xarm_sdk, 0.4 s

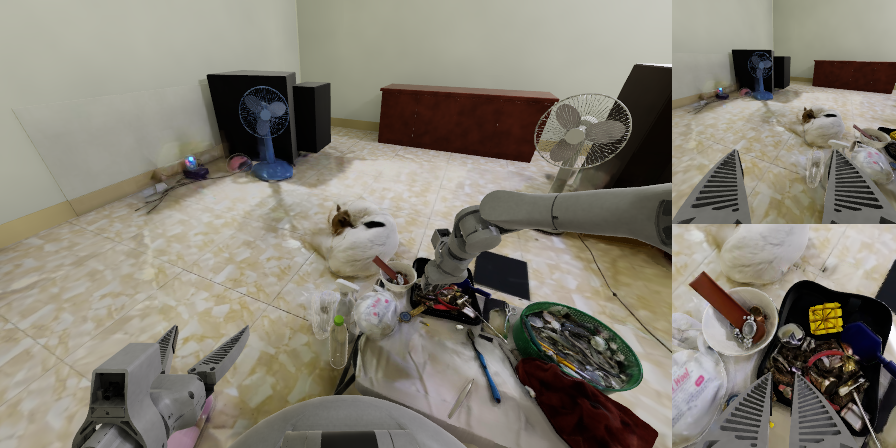R 627 -277 82, 37 0 -93, 6 -100 3, 27. L 337 246 280, 94 -3 -34, -2 -100 2, 119. Base. Camera 35 25 711, 84 -1 -55, -1 -100 0
right.set_servo_cartesian([626.7, -276.8, 81.7, 178.4, -21.5, 4.0])
right.set_gripper_position(191)
left.set_servo_cartesian([337.2, 246.1, 279.8, 177.4, -70.0, 1.0])
left.set_gripper_position(841)
base.move(0.0, 0.0, 0.0)

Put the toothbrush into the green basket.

right.set_servo_cartesian([493.6, -358.0, 47.9, 178.6, -13.2, -1.8])
right.set_gripper_position(200)
left.set_servo_cartesian([337.3, 246.1, 280.0, 177.4, -70.1, 1.0])
